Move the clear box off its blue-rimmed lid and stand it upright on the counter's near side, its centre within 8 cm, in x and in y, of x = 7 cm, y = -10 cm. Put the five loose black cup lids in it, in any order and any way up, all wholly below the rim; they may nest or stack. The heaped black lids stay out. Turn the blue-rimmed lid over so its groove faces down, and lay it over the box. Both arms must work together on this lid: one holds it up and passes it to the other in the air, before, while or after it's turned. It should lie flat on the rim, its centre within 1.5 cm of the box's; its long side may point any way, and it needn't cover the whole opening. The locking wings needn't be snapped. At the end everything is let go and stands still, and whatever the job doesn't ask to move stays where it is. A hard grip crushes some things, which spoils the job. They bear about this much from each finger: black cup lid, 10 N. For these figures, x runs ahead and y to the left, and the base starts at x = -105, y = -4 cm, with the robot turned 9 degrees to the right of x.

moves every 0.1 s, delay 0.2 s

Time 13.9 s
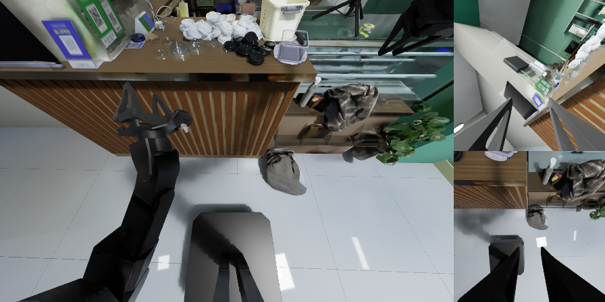C560 R610545349500594535600500500036e641516262 L454546314477454585538577552060e427606217

B520506499
B520506500
B520506500
B520506499
B520507499
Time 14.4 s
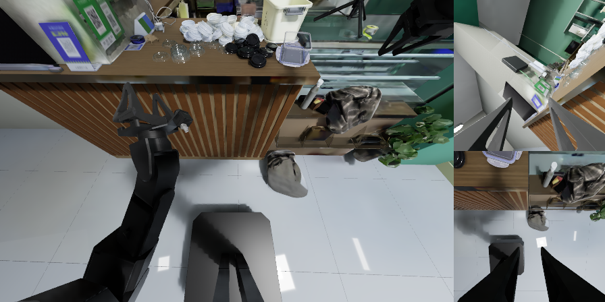C560 R608542350500594535600500500036e639514263 L453543315476454585538577552060e425604219

B520507499
B520507500
B520506500
B520506500
B520506500
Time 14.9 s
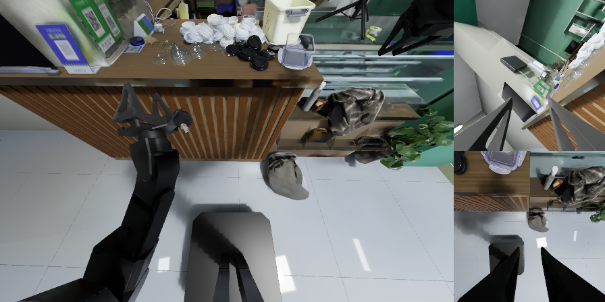C560 R606544351500594535600500500036e637515264 L451545316477454585538577552060e423606220

B520506499
B520507499
B520507500
B520507500
B520506499
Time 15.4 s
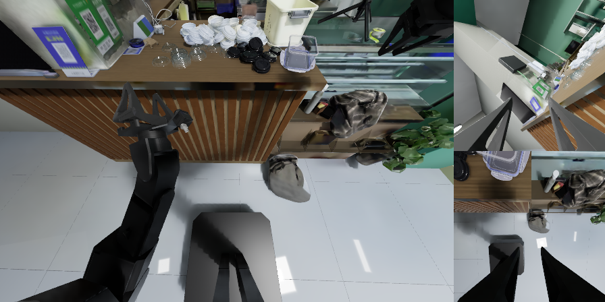C559 R608543354500594535600500501036e640515267 L453545317476454585537577552060e426605220

B520506499
B519506500
B519506500
B519507499
B520507499
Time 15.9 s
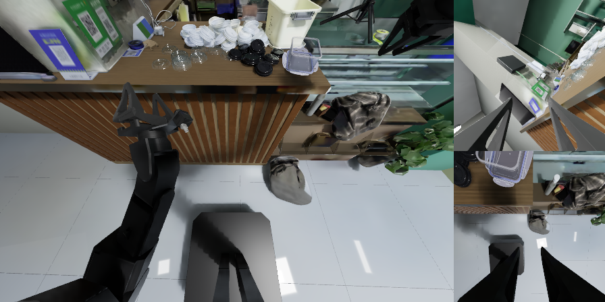C560 R607543349500594535600500500036e637514262 L451544315477454585538577552060e423605218

B520507500
B520506500
B520506500
B520506499
B520506499
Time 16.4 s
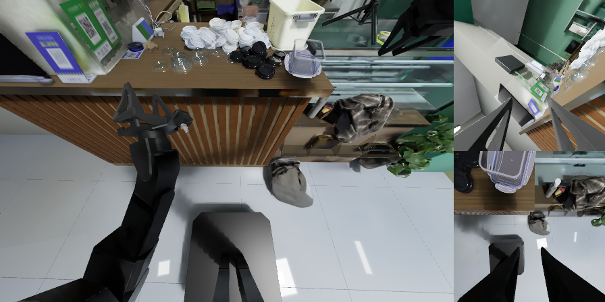C560 R607545351501594535600500499036e637516263 L451546317478454586538577552060e422606221

B520507500
B520507500
B520507499
B520506500
B520506500
